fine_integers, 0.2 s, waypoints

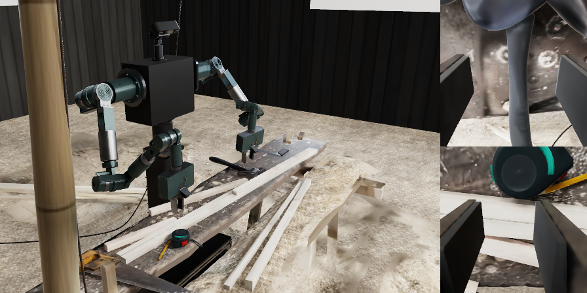R 425 -412 122, -2 2 -100, 1 -100 -2, 28. L 333 252 78, -17 12 -98, -22 -97 -8, 48. Camera 1331 -1483 870, -52 78 -34, 83 56 0
42461,-41179,12245,-31220,-144,334,2803,33323,25236,7793,-30105,3213,2737,4808

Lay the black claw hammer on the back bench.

42456,-41179,12245,-31220,-143,338,2789,31653,25574,6977,-29795,3201,3302,4836
